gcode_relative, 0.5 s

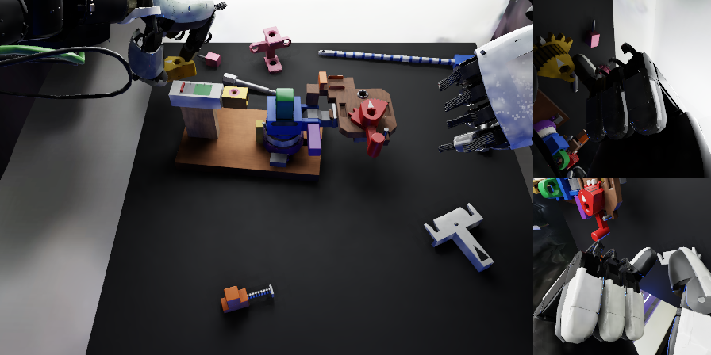R 422 -180 94, -16 3 -99, 12 -99 -5, 14, tips 40 92 66, 43 52 70, 23 74 4, 38 72 -9, 49 71 -26. L 607 163 57, -16 -20 -97, 77 -64 0, 32, tips 34 -101 75, 34 -42 77, 17 -76 7, 31 -76 -4, 42 -80 -24. Camera 138 46 463, 56 0 -83, -4 -100 -3

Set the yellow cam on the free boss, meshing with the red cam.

T1 G91 G1 X0.0 Y0.0 Z0.0 A0.0 B0.0 C0.0 S19.1
T2 G91 G1 X-23.7 Y-57.2 Z78.0 A-7.8 B-5.5 C6.8 S0.0
